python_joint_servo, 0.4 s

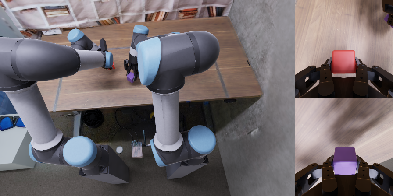R joints -171 -68 107 -112 -72 46, 455 34 74, -32 27 -91, -65 -76 0, 39. L joints -192 -67 114 -147 -113 67, 563 168 74, 6 -41 -91, -99 -17 1, 39. Camera -177 -26 946, 48 -2 -88, -9 -100 -2
right.servo_j([-2.990, -1.184, 1.868, -1.960, -1.249, 0.811])
right.gripper.move(0.039)
left.servo_j([-3.349, -1.164, 1.996, -2.566, -1.975, 1.161])
left.gripper.move(0.039)

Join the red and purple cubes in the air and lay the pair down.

right.servo_j([-2.988, -1.171, 1.853, -1.978, -1.236, 0.867])
right.gripper.move(0.000)
left.servo_j([-3.349, -1.165, 1.996, -2.566, -1.975, 1.161])
left.gripper.move(0.000)
